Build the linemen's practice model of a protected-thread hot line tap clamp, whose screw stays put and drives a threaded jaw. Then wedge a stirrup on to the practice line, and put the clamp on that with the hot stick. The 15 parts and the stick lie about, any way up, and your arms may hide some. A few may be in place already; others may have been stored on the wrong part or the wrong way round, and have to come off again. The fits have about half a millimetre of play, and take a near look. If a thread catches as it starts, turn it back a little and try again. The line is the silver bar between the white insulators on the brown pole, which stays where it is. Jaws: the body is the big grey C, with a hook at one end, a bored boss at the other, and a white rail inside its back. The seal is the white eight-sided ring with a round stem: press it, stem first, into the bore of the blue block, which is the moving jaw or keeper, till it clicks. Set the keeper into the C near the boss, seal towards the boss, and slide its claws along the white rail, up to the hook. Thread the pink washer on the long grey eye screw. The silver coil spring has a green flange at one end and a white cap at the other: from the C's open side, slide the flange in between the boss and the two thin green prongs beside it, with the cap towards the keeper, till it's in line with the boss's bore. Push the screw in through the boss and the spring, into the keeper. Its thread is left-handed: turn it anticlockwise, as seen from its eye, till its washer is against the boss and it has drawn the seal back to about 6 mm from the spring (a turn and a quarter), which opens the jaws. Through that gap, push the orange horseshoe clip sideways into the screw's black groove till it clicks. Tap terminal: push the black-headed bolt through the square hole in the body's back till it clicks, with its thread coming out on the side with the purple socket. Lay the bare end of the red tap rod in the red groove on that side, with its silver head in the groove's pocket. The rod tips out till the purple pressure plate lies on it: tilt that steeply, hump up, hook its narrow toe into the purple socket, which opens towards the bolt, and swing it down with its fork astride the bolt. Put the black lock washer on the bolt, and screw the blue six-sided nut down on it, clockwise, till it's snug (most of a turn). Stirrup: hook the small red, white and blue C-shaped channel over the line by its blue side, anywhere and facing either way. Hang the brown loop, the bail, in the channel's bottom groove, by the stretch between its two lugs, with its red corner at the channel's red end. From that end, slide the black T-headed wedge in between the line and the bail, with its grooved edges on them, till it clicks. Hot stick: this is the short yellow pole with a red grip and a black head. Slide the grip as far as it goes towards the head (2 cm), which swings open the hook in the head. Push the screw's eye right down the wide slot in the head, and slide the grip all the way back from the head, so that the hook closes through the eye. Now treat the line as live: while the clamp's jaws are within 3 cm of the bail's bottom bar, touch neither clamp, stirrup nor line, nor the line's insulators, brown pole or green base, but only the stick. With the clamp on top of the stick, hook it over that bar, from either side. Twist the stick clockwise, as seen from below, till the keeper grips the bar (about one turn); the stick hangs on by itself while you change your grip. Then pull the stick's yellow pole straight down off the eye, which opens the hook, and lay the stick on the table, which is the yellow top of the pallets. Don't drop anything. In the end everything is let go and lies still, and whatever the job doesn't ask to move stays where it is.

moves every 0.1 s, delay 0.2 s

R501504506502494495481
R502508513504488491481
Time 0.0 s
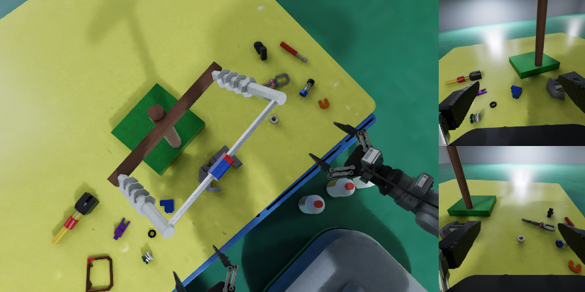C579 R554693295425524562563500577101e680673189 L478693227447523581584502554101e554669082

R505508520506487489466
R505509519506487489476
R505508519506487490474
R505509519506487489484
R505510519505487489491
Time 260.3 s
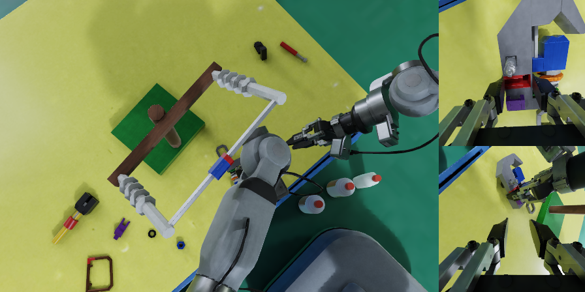C579 R539702290431570483428432513032e661594293 L515730279497600508410501457034e482626197

L501508498499500500490
L500507498e503498505
L500506499e503497504
L499505500
L499504500
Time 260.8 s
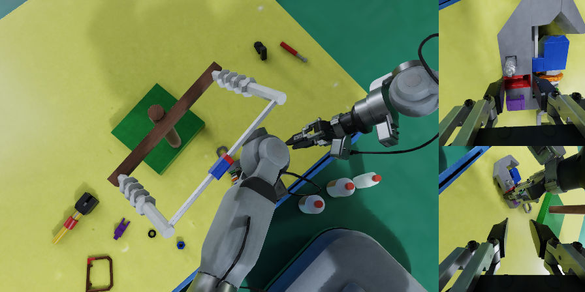C579 R539702290431570483428432513032e661594293 L515733279498600507410501457034e483626198

L500502499
L500502499
hold
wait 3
L500501499499500500514
L500500499500500500513
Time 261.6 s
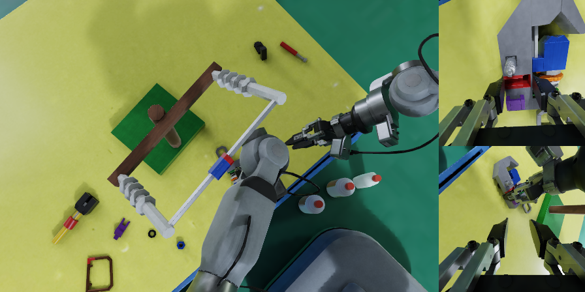C579 R539702290431570483428432513032e661594293 L515734279497600507410501457034e483626198

L500500499500501500511
hold
hold
hold
hold
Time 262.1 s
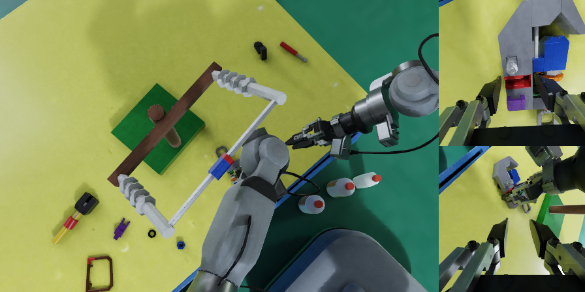C579 R539702290431570483428432513032e661594293 L515734279498600506410501457046e483626198

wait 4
L501486498
L503472496
L512475489505500502506
L522486480510501503506
L529494472509503502500
L513497469508504503500
L494499467508504503500
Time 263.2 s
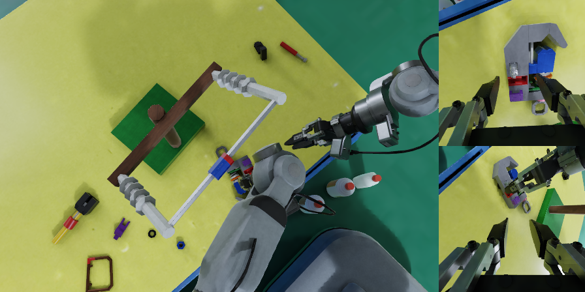C579 R539702290431570483428432513032e661594293 L519726273493599515410500457051e477622191

L488500469507504502500
L484500476506505502500
L477499480506506503500
L471499481506505503500
L472499482505506503500e489499459
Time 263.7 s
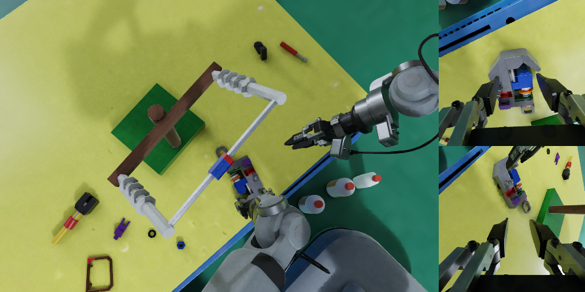C579 R539702290431570483428432513032e661594293 L513724261489595530407500464051e468620174

L471499482504507503500e491498459
L473500483504507502500
L471500483504507503500
L470499483503508503500
L470499483502508503500
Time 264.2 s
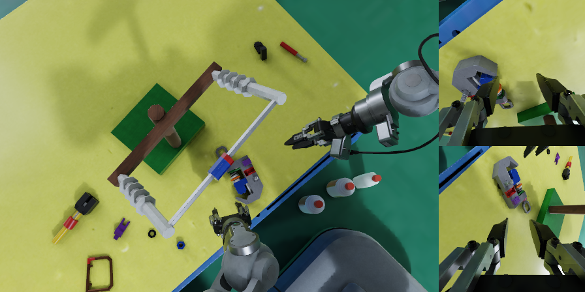C579 R539702290431570483428432513032e661594293 L497723253487590541403497477051e463618154

L468499484501508503500
L469500484500509503500
L467499485500508503500
L466499484499508503500e501481483
L465499484497509503500e501478488
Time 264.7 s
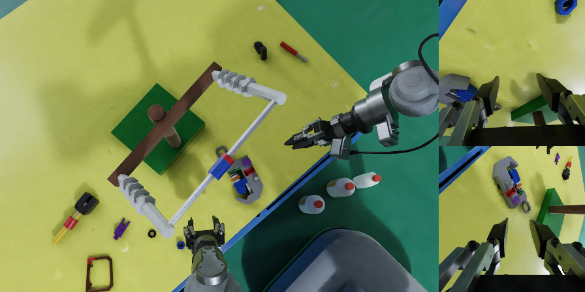C579 R539702290431570483428432513032e661594293 L481723246490588546401492494051e462612138

L464498485497509503500
L463498485496509503500
L464499484495509503500
L464498486495508502500
L464499485493508502500e500479509
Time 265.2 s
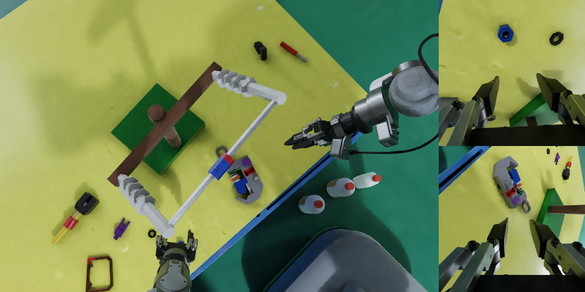C579 R539702290431570483428432513032e661594293 L465722238494590543402488513051e463604132

L463499485492508503500e500477515
L463497486492509503500
L466498489493507502500
L469498493493505502500
L472499494492505501500
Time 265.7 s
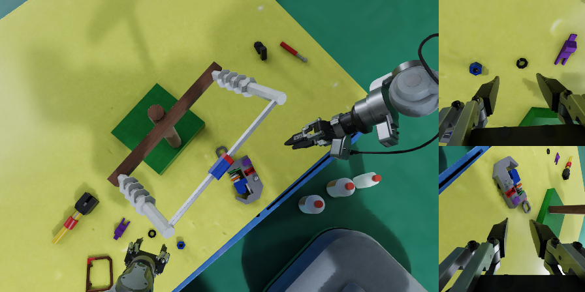C579 R539702290431570483428432513032e661594293 L449722230498595531406488531051e463595137

L472498494492506501500e502487528
L471498501492505502500e503489536
L471499506491505502500
L473499511490505502500
L475501509490504502500
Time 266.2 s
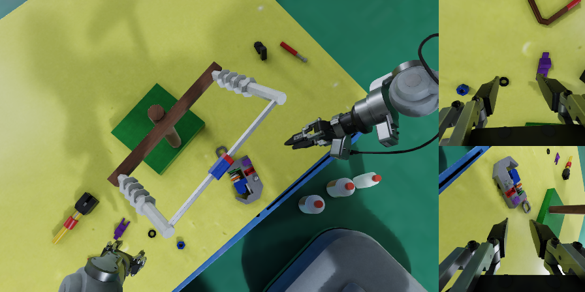C579 R539702290431570483428432513032e661594293 L436721228499599517410492543051e464591150

L484501506495502501500
L488506506496501500500
L491510505495501500500
L492509509495502501500
L493507506496501500500
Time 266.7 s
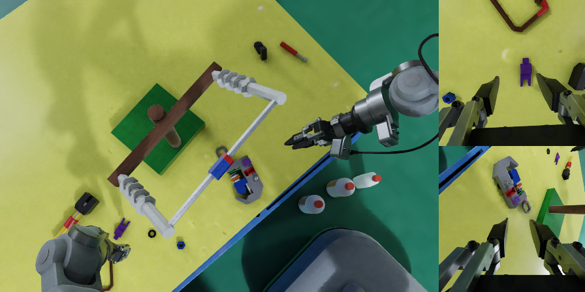C579 R539702290431570483428432513032e661594293 L427722232498600504412497548051e466593166

L494507505497501500500
L495507503
L496506503498501500500
L497506503497501500500
L497506505497501500500
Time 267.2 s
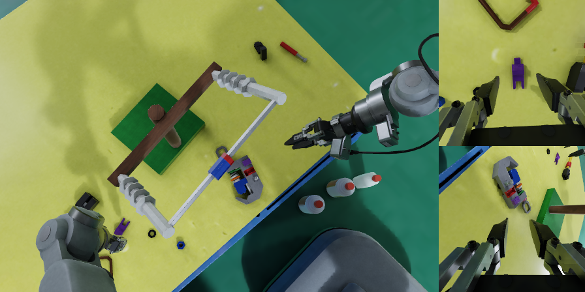C579 R539702290431570483428432513032e661594293 L424725235498600498413499550051e468597176

L498504503
L499502500
hold
L501502499
hold
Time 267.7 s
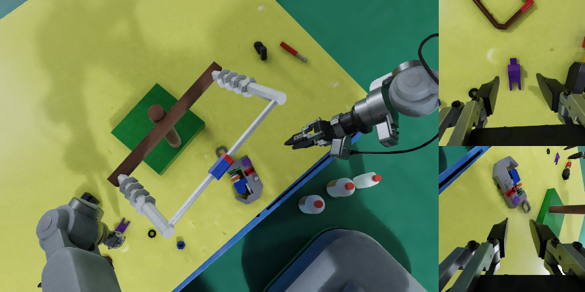C579 R539702290431570483428432513032e661594293 L423726237498600495414500551051e470600180

hold
hold
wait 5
L502504501500500500487
L504509501500500500487
L504512501500500500491
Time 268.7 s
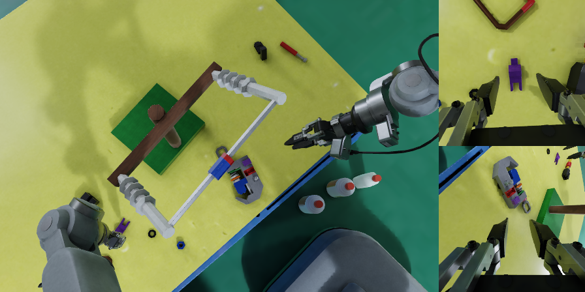C579 R539702290431570483428432513032e661594293 L423726236498600495414501551050e470601180

L503511501
L501506502
L501505503
L501506504
L502507503
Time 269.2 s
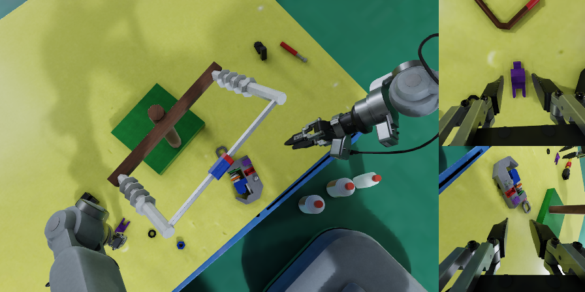C579 R539702290431570483428432513032e661594293 L423731235497600495414501551039e470604181

L501507503
L501506503
L501505503
L502503504
L502500504
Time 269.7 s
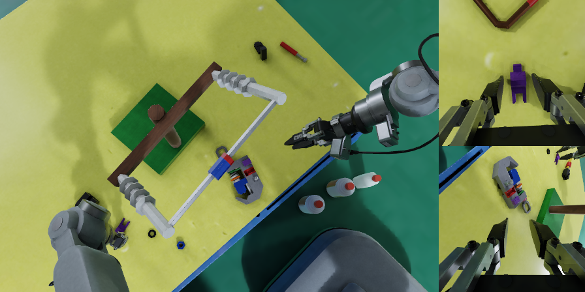C579 R539702290431570483428432513032e661594293 L423735235497600494414501551039e470606181

L502499504
L501499504
L501499504
L502499504
L502499504
L502499504
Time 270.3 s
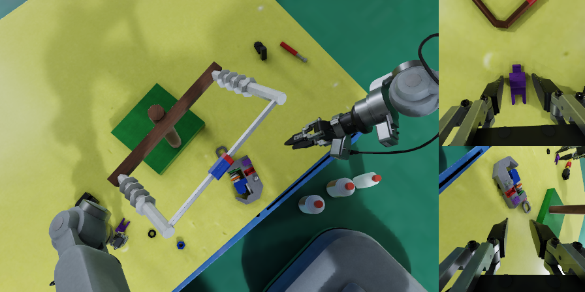C579 R539702290431570483428432513032e661594293 L423735235497600495414500551039e470607181

L502499503
L503499503
L503499503
L502499503
L501499504
L501499504
L501498505
L502498507502500499500
L503498506
L502499503
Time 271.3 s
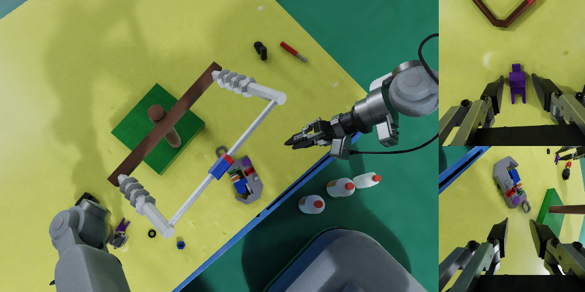C579 R539702290431570483428432513032e661594293 L423735236497600495414500551039e470607182

L501499503
L501498503
L501498503
L502499503
L502499503
L502498503
L501498504
L501498504
L501498503
L502498503
L501498504
L500498504
L501498503500500500461
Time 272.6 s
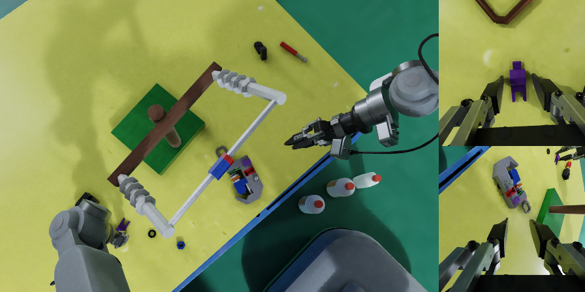C579 R539702290431570483428432513032e661594293 L424735236498600496414501551039e470607181

L502499503500500500461
L501499503500500500475
L501499502500500500480
L501499502501500500480
L501499502501500500480
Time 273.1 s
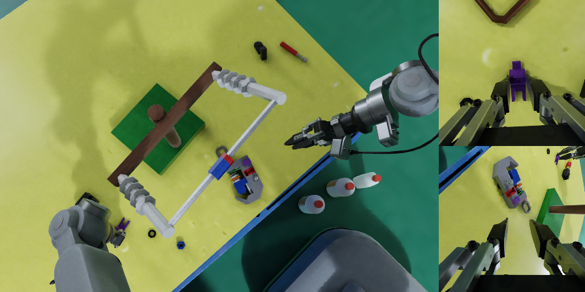C579 R539702290431570483428432513032e661594293 L424735237498600496414500551022e470607182

L501499502
L501499502
L501499502
L501499502
L501499502
L501499502
L501499502
L501499502
hold
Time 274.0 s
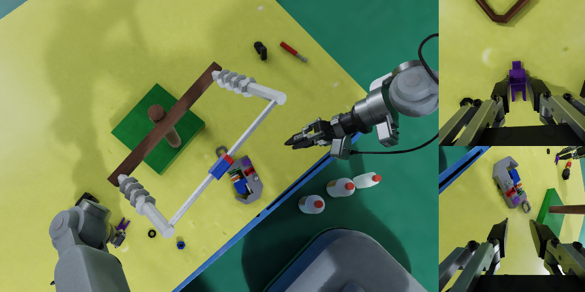C579 R539702290431570483428432513032e661594293 L424735237498600496414500551022e470606181

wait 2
L501487501
L503474501500498500490
L504478501504491501490
L507490501508486502490
L512498498508484502490
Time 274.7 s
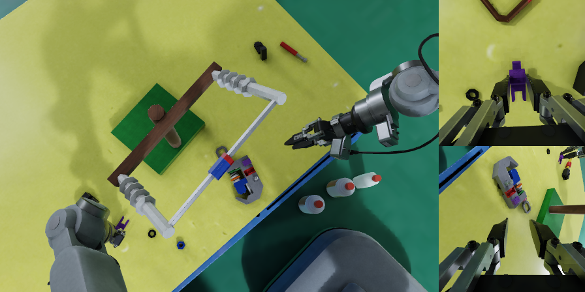C579 R539702290431570483428432513032e661594293 L424729238497600498412499548022e469602179

L514498501508484501490
L514497503509485500490
L512498502509485500490e495493477
L512498502509485500490e497492480
L510499498508485500490
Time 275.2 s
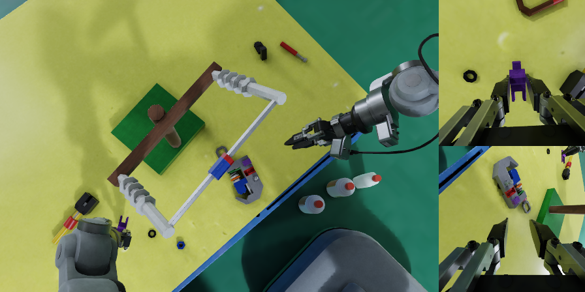C579 R539702290431570483428432513032e661594293 L428727238492599512402490518022e465599164

L510500497508484499490
L512500501509484498490e498498481
L514501501510485498490e499495485
L510501497508486499490
L510502496508485497490
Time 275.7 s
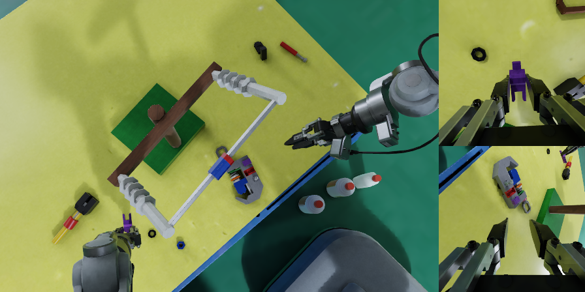C579 R539702290431570483428432513032e661594293 L432725240487596526401490486022e463598153

L511501501509485496490
L512501501509485496490
L512501501509486496490e500504485
L512502500509486495490e500504486
L510502498508486495490
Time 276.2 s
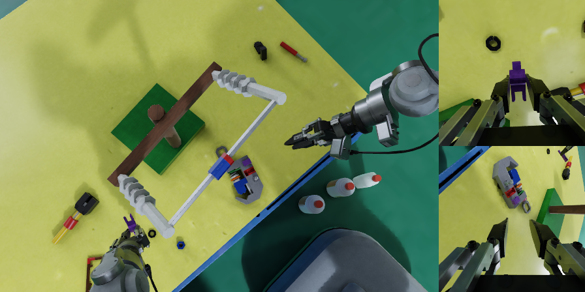C579 R539702290431570483428432513032e661594293 L436725240482591537409500457022e462600143

L510503498508485495490
L512501501509486494490
L512502500508486494490
L510502499508486494490
L512501501508487493490
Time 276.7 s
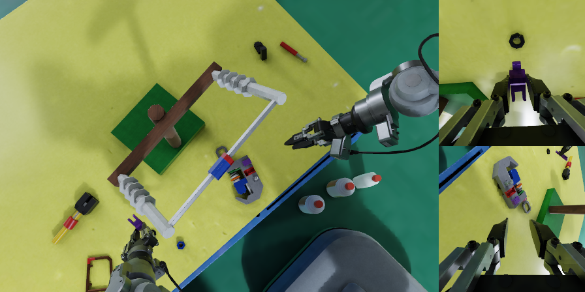C579 R539702290431570483428432513032e661594293 L441725240479586546425516436022e463603135

L510502499508486493490
L510501500508486493490
L511502499507487492490
L511502500507487492490
L510501501507487492490e502513489
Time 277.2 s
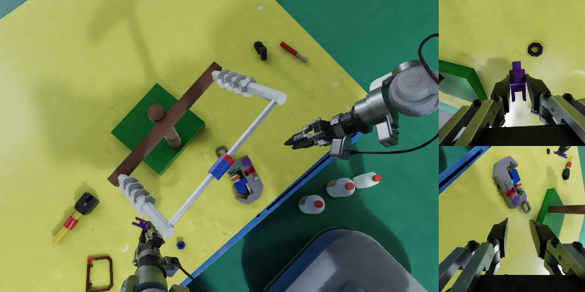C579 R539702290431570483428432513032e661594293 L445724241476581553447535423022e463607129

L511502501506487491490e503513489
L510501500506487491490
L510501500506487491490
L510501500506487491490
L510501501506487491490
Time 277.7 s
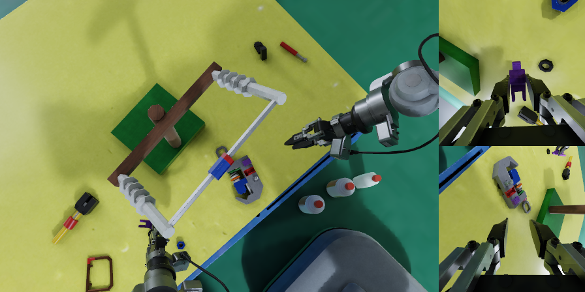C579 R539702290431570483428432513032e661594293 L450724241475579557474551418022e464612125

L509501501506487490490
L509501501505488490490
L508501500504487491490
L509500501504487490490
L510500501504488490490
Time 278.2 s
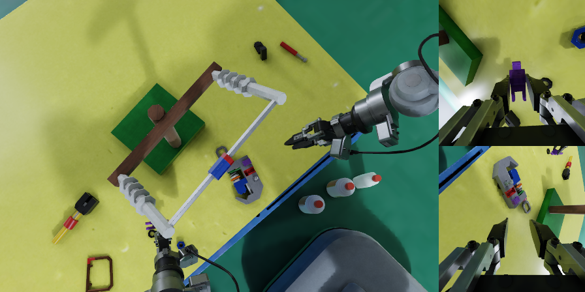C579 R539702290431570483428432513032e661594293 L454724242475577558504561421022e465616122

L508500500504487490490
L509501500503487490490
L509501500502487490490
L509500501502487490490
L510500502502487490490
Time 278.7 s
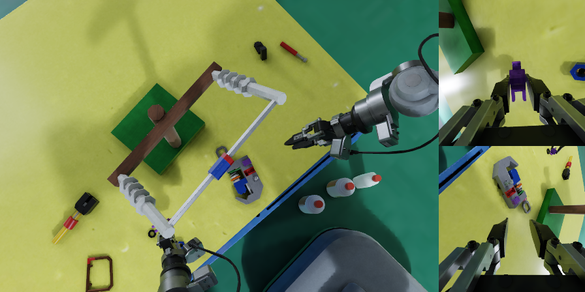C579 R539702290431570483428432513032e661594293 L458724242475579557535562429022e466619121

L510500502502487490490e502512498
L509500502502487490490e502512499
L509501502501486490490
L509501501500486490490
L510500502501487490490
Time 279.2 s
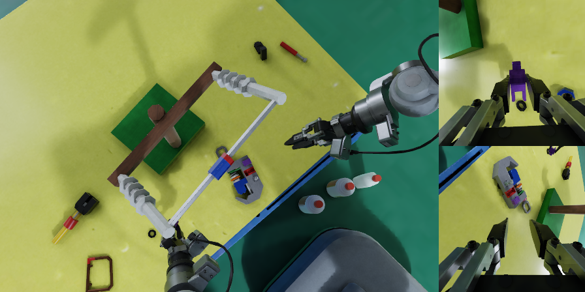C579 R539702290431570483428432513032e661594293 L463724242477582553562554444022e466623121

L508500501500486491490
L509500501499486490490
L509499502499486491490
L505500500498486492490
L506502499497487492490
